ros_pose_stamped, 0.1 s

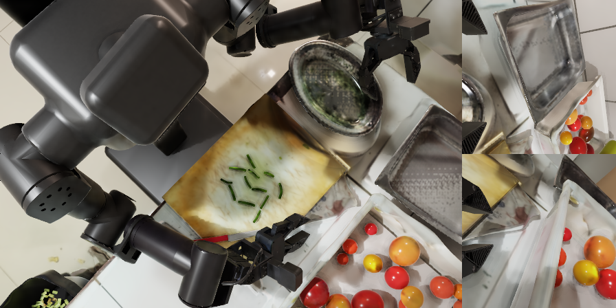R 448 56 36, 29 76 -58, 61 -61 -50, 40. L 376 449 132, 76 -30 -58, -36 -93 0, 103. Camera 284 -56 1014, -12 12 -99, 72 69 0
right_pose: {position: {x: 0.4477, y: 0.0557, z: 0.0356}, orientation: {x: -0.855, y: -0.240, z: -0.276, w: 0.369}}
right_gripper: {position: 0.0405}
left_pose: {position: {x: 0.3760, y: 0.4490, z: 0.1317}, orientation: {x: 0.875, y: -0.165, z: 0.448, w: 0.084}}
left_gripper: {position: 0.1030}

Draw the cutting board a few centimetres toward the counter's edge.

right_pose: {position: {x: 0.4458, y: 0.0554, z: 0.0272}, orientation: {x: -0.856, y: -0.240, z: -0.273, w: 0.368}}
right_gripper: {position: 0.0396}
